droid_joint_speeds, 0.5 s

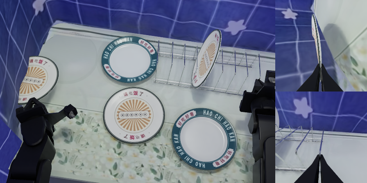R joints -15 7 1 -77 -3 1 23, 569 -249 86, 93 -2 -37, 0 -100 6, 2. L joints -4 -9 5 96 -71 -20 -28, 426 360 71, 81 48 -34, -29 -18 -94, 3. Camera 110 19 811, 47 7 -88, 15 -99 0

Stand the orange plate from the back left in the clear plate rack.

[0.00, 0.00, 0.00, 0.00, 0.00, 0.00, 0.00, 1.00, 0.04, 0.03, -0.12, 0.02, 0.09, 0.12, -0.03, 1.00]
